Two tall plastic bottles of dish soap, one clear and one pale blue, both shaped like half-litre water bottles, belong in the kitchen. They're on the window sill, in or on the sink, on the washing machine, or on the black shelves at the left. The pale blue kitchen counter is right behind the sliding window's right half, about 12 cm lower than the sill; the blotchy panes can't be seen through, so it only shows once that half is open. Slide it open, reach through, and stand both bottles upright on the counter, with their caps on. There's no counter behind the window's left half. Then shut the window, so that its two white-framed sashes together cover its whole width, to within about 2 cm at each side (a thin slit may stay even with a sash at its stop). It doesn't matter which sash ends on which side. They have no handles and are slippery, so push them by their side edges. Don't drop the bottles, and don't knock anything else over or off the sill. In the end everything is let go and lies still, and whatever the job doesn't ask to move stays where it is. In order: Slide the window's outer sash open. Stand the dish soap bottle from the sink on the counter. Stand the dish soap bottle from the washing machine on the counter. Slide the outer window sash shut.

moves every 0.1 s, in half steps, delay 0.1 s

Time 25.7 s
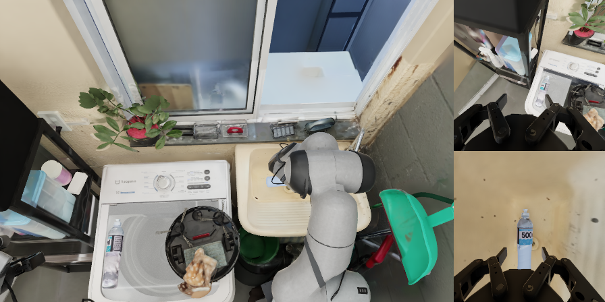C561 R591821390509597521509520402083e565664324 L363707279485589543594499535088e431659146

R499500510504508503500
R497500510504508503500
R495500507504508503500
R495502505502506502500
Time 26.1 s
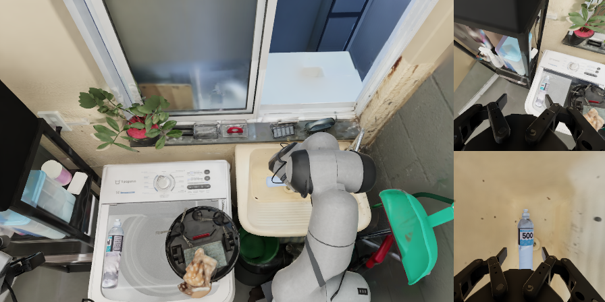C561 R591821391509597522506522403083e566665325 L363707279485589543594499535088e431659146

R498502502
hold
hold
hold
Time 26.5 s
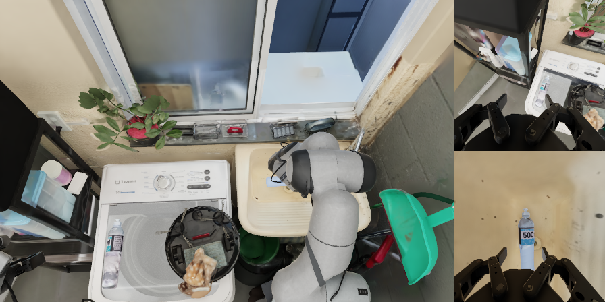C561 R591822391509597522504522402083e566667326 L363707279485589543594499535088e431659146

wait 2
R501516506
R502532512
R507568523
R512598532
R516618532
R516628530
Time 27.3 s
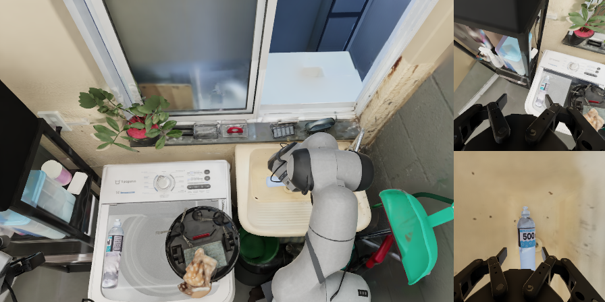C561 R591833394508597521502521402083e569676331 L363707279485589543594499535088e431659146

R514614528
R511594526502494498500
R509568523504494499500
R507550521504494499500
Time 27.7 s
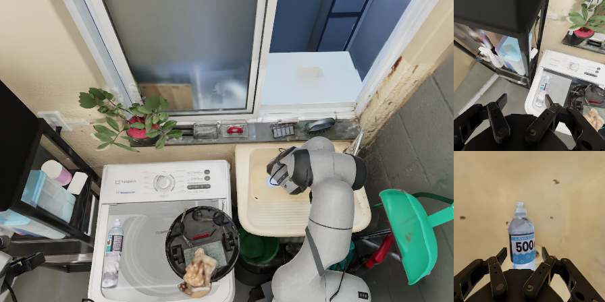C561 R592847395509597521501521402083e572688336 L363707279485589543594499535088e431659146

R506528517502492498500
R504514513502492498500
R503502510500492498500
R501496508500492498500
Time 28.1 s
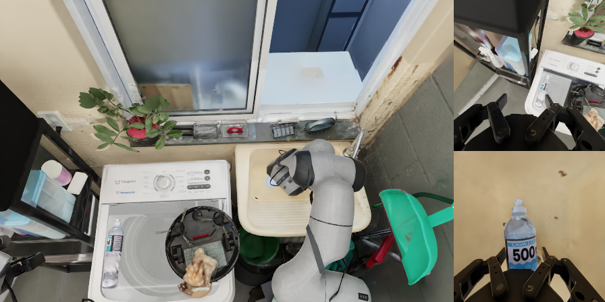C561 R593850397509597522501522403083e574692337 L363707279485589543594499535088e431659146

R499496504500492498460
R500496502500492498460
R500496500500492498460
R500496500500492498460
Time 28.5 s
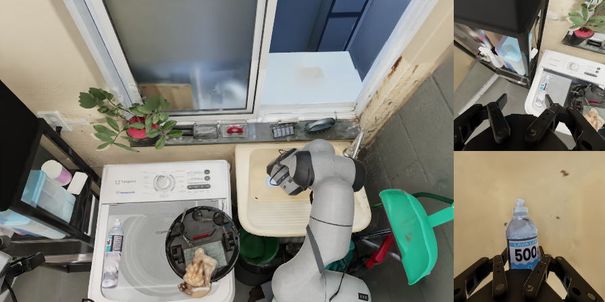C561 R593850397509597523501523403061e574692337 L363707279485589543594499535088e431659146

R500498500498492498460
R500498498498492498460
R500498498498494498460
R503498496
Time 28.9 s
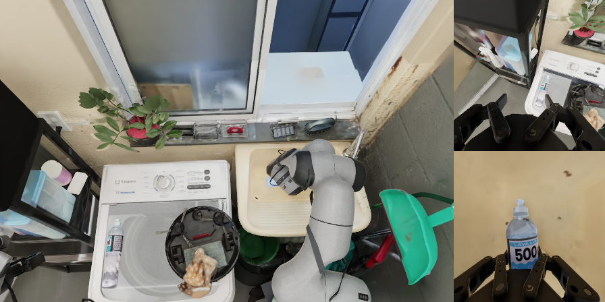C561 R592850398509597523504523403061e574692337 L363707279485589543594499535088e431659146

R503498494
R503498494
R503498494
R503482492
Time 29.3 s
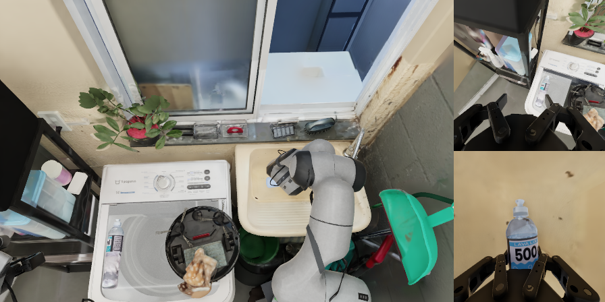C561 R593850398509597523505523403061e574691337 L363707279485589543594499535088e431659146

R499466492
R498438488
R492408487
R487384488
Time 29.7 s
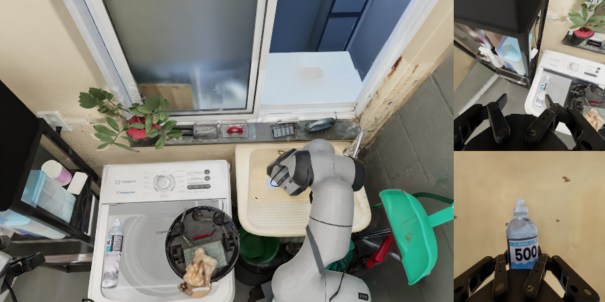C561 R594845397510597523507522403061e572686335 L363707279485589543594499535088e431659146

R484370486
R478362481499502504490
R475360476499500506490
R464346471499494506490
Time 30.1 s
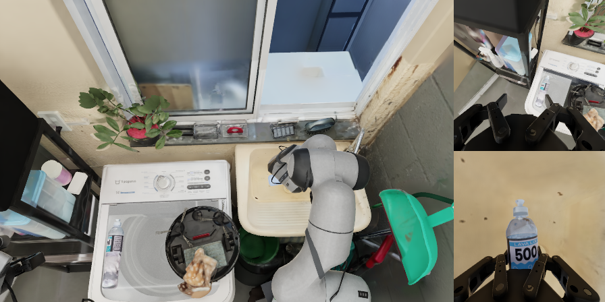C561 R593832396510597523509522403061e568675330 L363707279485589543594499535088e431659146

R456330466499490506490
R449316463499484506490
R443306462501480506490
R443316462501480506490
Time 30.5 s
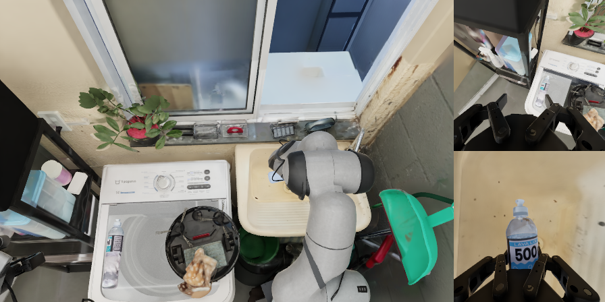C561 R588807393508597524519522404061e561656316 L363707279485589543594499535088e431659146

R447330460501482506490
R453356461501486506490
R458380466501490508490
R465408475501494508490
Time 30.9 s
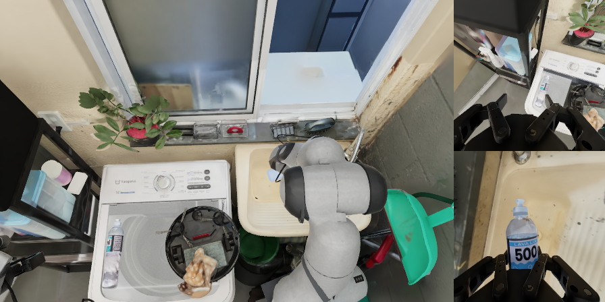C561 R583788389506597524528521406061e557644301 L363707279485589543594499535088e431659146

R472428482501496506490
R481450491501500506490
R484464498501502506490
R487474504503502506490
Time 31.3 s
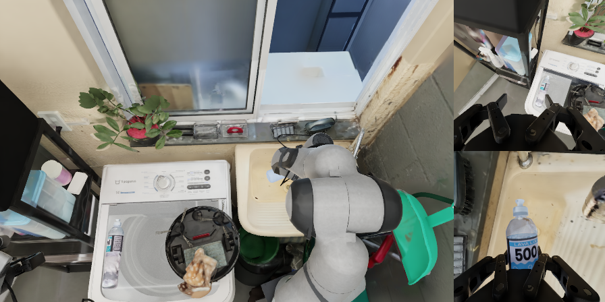C561 R582784386505597523530521407061e558640294 L363707279485589543594499535088e431659146

R489476509503502505490
R490476511503502505490
R490476511503502505490
R490478511
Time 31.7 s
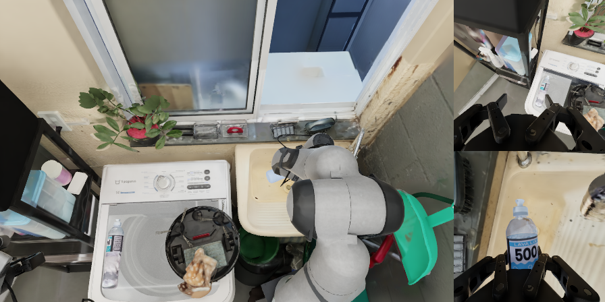C561 R581782386504597524529521407061e558639293 L363707279485589543594499535088e431659146

R493482507
R497490506
R500496502
hold
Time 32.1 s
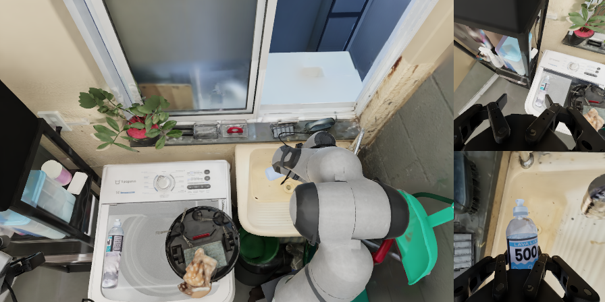C561 R580780387502597525528523407061e559638291 L363707279485589543594499535088e431659146

R502504500
R502504502
R484500498498498498490
R468496496498496500490
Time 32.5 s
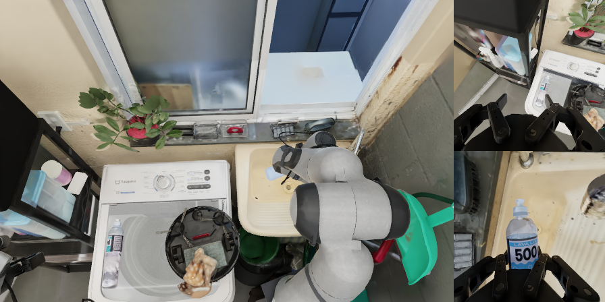C561 R579780387503597524529522407061e559638290 L363707279485589543594499535088e431659146

R431488486496490499490
R402478478496484501490
R365466467494478503490
R342456460491474505490
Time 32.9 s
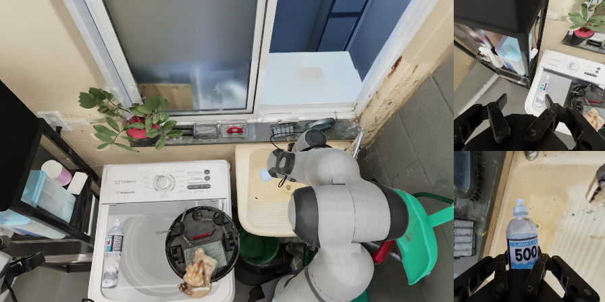C561 R568779386503598521535519408061e558637287 L363707279485589543594499535088e431659146

R328450456491472507490
R325446454491472507490
R322448455491470507490
R322448455491470505490
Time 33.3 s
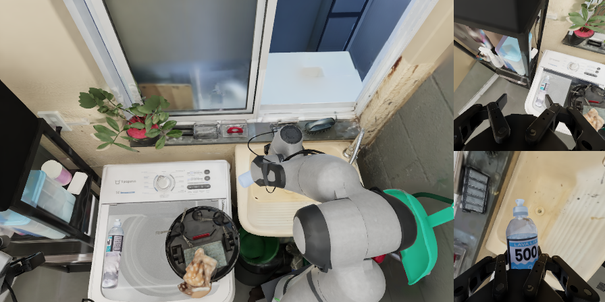C561 R541772379497599516548515414061e558634280 L363707279485589543594499535088e431659146

R324452458492470503490
R324452462492470503490
R324458458490470503490
R325464454490470503490
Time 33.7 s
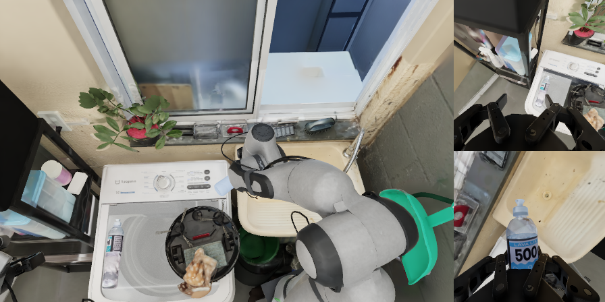C561 R512765371494599510563511423061e557633275 L363707279485589543594499535088e431659146

R322472445487470504490
R321480439487470504490
R321490433492468501490
R322500429496466497490
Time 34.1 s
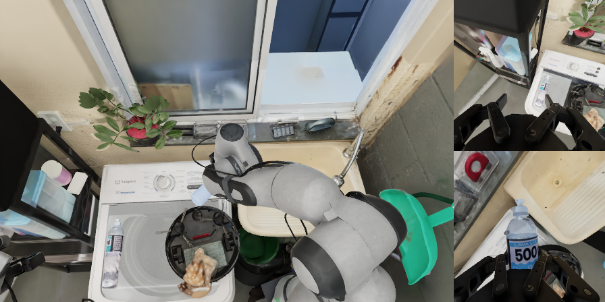C561 R490760362492600505574509433061e553634274 L363707279485589543594499535088e431659146

R323512419503464494490
R326518413507464491490
R333526406510464489490
R338530403512464487490
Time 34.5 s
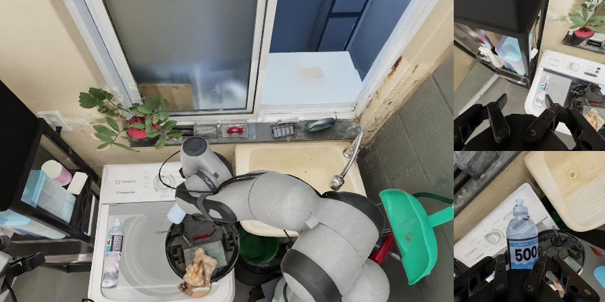C561 R465759348494600507585508449061e546635274 L363707279485589543594499535088e431659146

R342538400512464489490
R345542396512464489490
R348546390512464489490
R346548388512464489490
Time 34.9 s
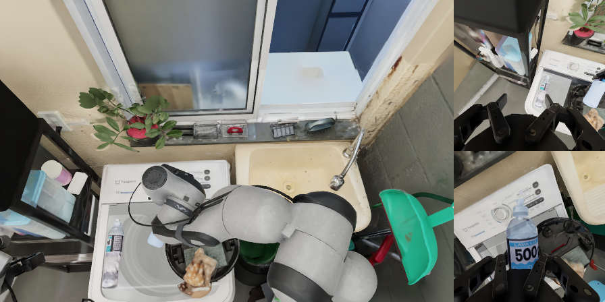C561 R445762331498599514594507466061e537637273 L363707279485589543594499535088e431659146

R346550384512464489490
R345552382512464487490
R354566391510464487490
R363582398510464487490
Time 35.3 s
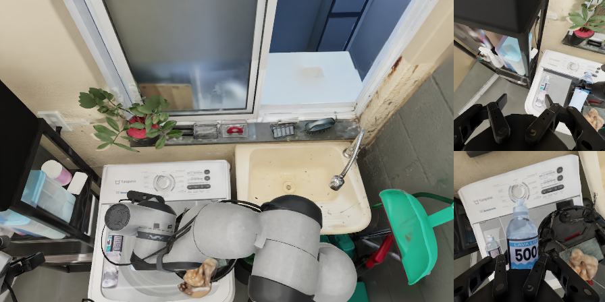C561 R423768311500597523599503487061e523643272 L363707279485589543594499535088e431659146

R389616424505476491490
R415646446501486494490
R443660472499494496490
R458662486
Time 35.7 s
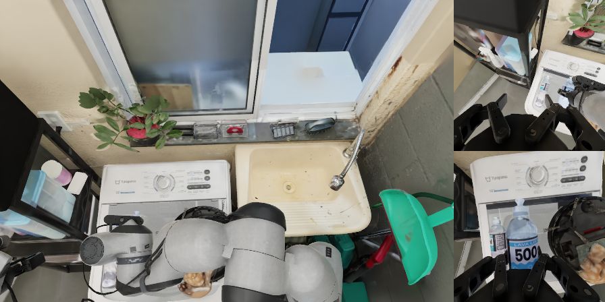C561 R413784303502597526600499495061e510652272 L363707279485589543594499535088e431659146

R467640493
R471618492
R473592490
R474574486
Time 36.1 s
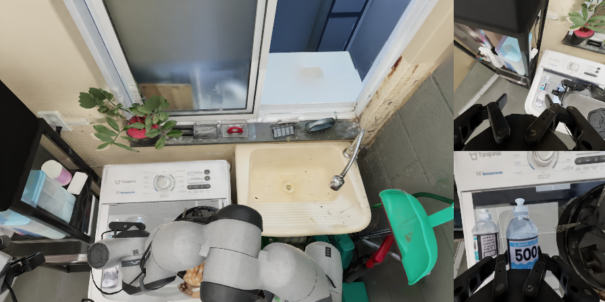C561 R412799304503597526600498495060e502660273 L363707279485589543594499535088e431659146

R476562485
R480558483
R482548483
R484538484
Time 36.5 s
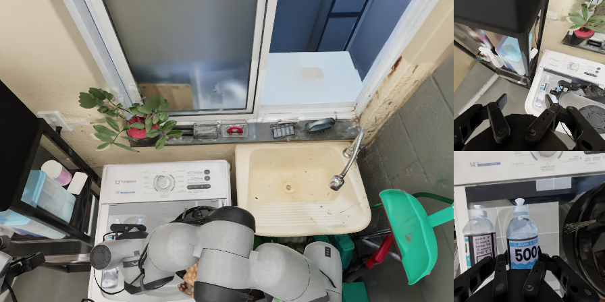C561 R411804304503597526600499495060e499663274 L363707279485589543594499535088e431659146

R486530484
R486526484
R486526484
R488526484
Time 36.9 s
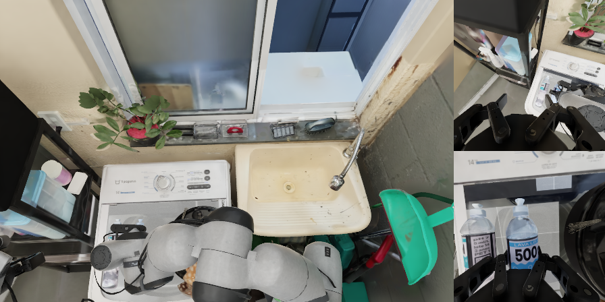C561 R410805304502597526600499495060e498665274 L363707279485589543594499535088e431659146

R490524484
R493518489
R495510493
R496502497
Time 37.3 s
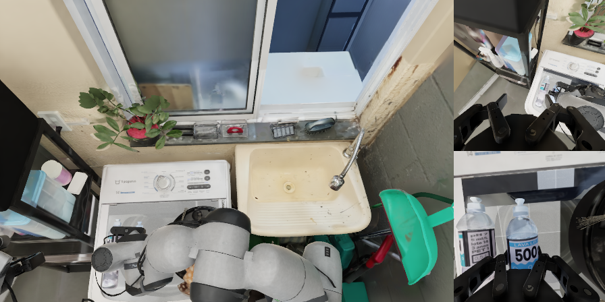C561 R409808303501597525600500496060e497666274 L363707279485589543594499535088e431659146

hold
R500496498
R504498499
R504498499
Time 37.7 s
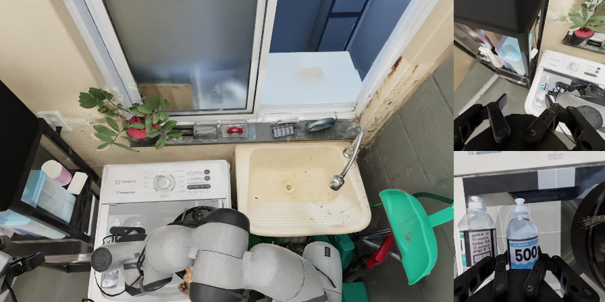C561 R409808303501597525600500496060e497667274 L363707279485589543594499535088e431659146

R504498499
R504502499
R504504499
R504506499
R504508499
R504508499498500500520
R504506499498500500520
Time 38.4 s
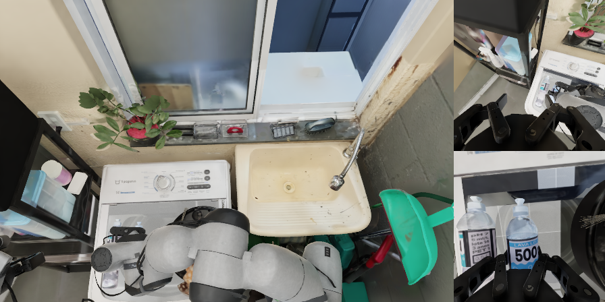C561 R409808302501597525600500496060e497667274 L363707279485589543594499535088e431659146

R504506499498500500520
R504506499498500500513
R504506499
R504508499
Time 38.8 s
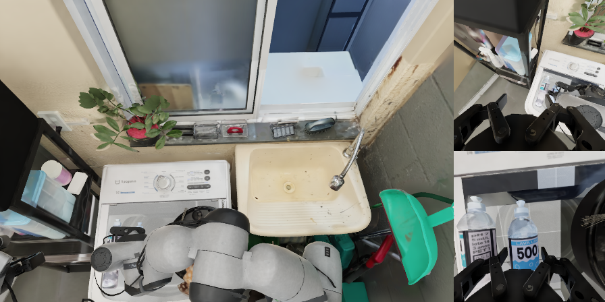C561 R409808302501597524600500495081e497667274 L363707279485589543594499535088e431659146

R504506499
R504506499
R505506497
R505506497
R503504496
hold
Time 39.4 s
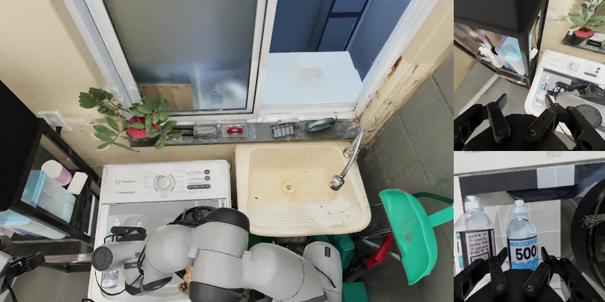C561 R409809302501597524600500495081e497667274 L363707279485589543594499535088e431659146

R500500500494498501500
R500498502486498500500
R499498506470496500500
R501496510458496500500
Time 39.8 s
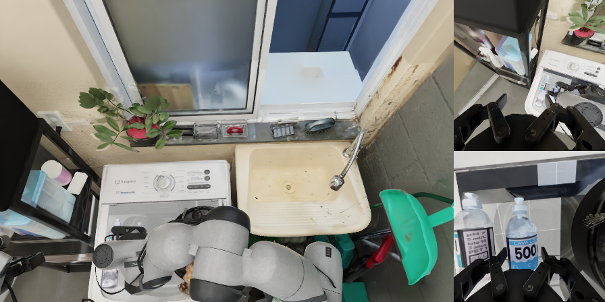C561 R409809301501599514600500496081e499667280 L363707279485589543594499535088e431659146

R498492516447496501500
R497492520441496500500
R494494515439494500500
R491498509437494499500
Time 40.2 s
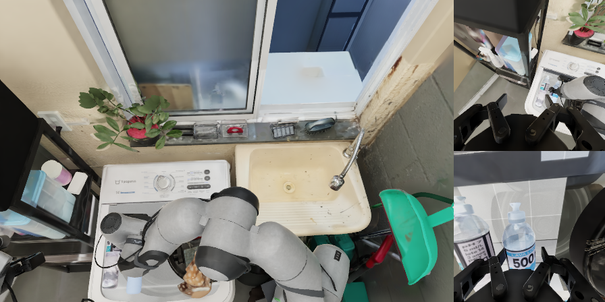C561 R411807304499599485600500498081e503670293 L363707279485589543594499535088e431659146

R488502500446494499500
R486506496452494497500
R485506494464496497500
R485506492472496498500
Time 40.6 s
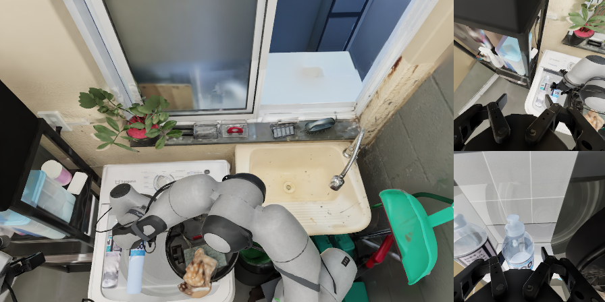C561 R411806306499593464600501500081e506675303 L363707279485589543594499535088e431659146

R489506490482498498500
R493504491488498496500
R497502492495498495460
R499500494497498494460
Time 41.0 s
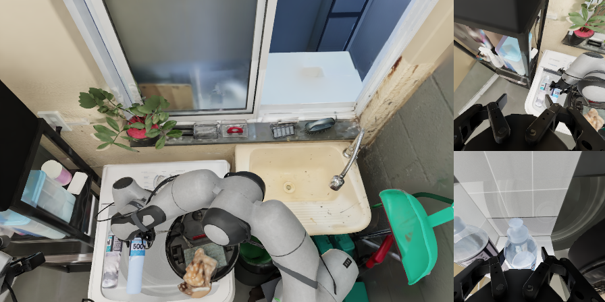C561 R409807305498591458600502500078e506679307 L363707279485589543594499535088e431659146

R501500496497498494460
R502500498497500494460
R500502500499500496460
R500502500501500496460
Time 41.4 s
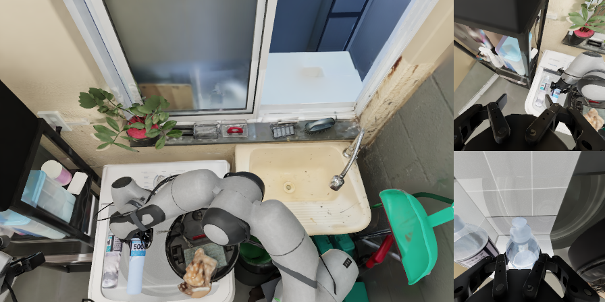C561 R409807305500590456600501501060e505679307 L363707279485589543594499535088e431659146

R500502500501500496460
hold
hold
R501502504
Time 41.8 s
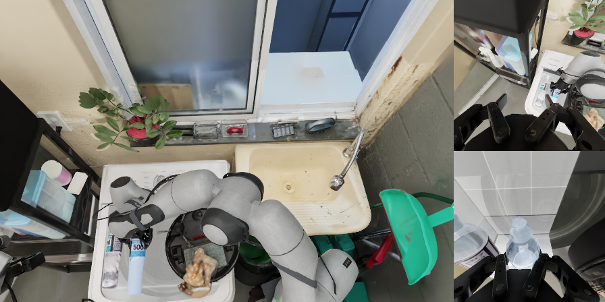C561 R409807304501590456600500501060e505680307 L363707279485589543594499535088e431659146

R501502504
R501486504
R503470505
R503438505
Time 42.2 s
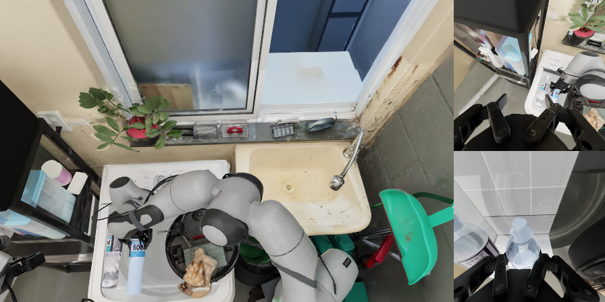C561 R408806304501590456600499501060e505679306 L363707279485589543594499535088e431659146

R505410505
R509384509
R513368510504500501490
R527356526508500501490
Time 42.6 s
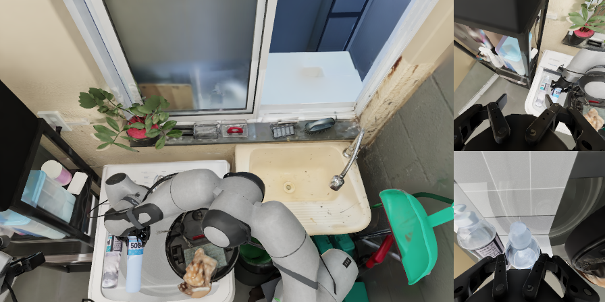C561 R407794307501591458600499501061e507673304 L363707279485589543594499535088e431659146

R541352542512500502490
R554356550514500502490
R563362555514502500490
R562382547514500500490
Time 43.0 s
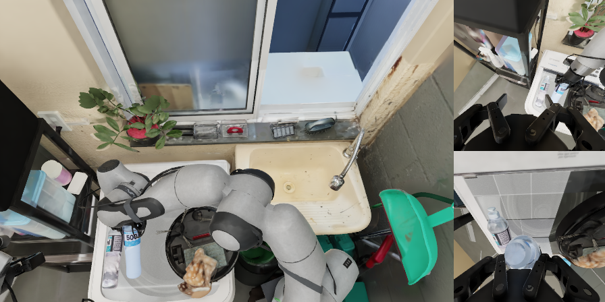C561 R410775315500593464600500501061e513664301 L363707279485589543594499535088e431659146

R557400538512500500490
R549426525510500499490
R542446516508498499490
R536466505
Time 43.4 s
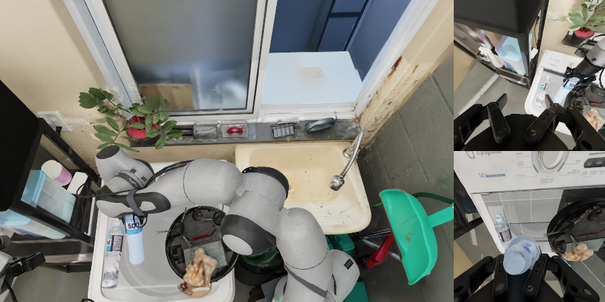C561 R414765320500595468600500500060e517658298 L363707279485589543594499535088e431659146

R530480500
R527488498
R525490497
R524488499
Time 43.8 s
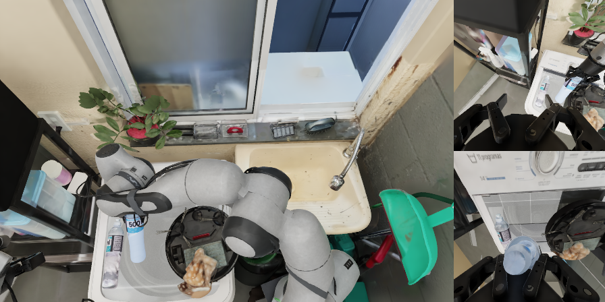C561 R415764320501595469600499500060e519656297 L363707279485589543594499535088e431659146

R520488501
R514488500
R506492499
hold
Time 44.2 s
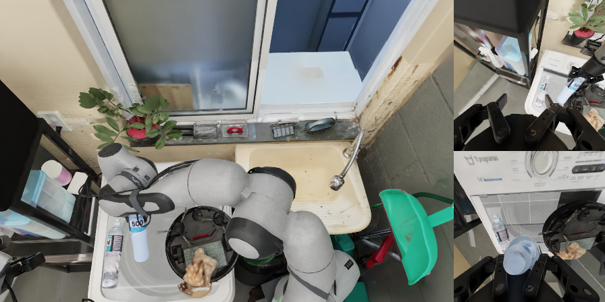C561 R418762321501595470600499501060e520654296 L363707279485589543594499535088e431659146

R494502497
R492504497
R492504499
R490504501
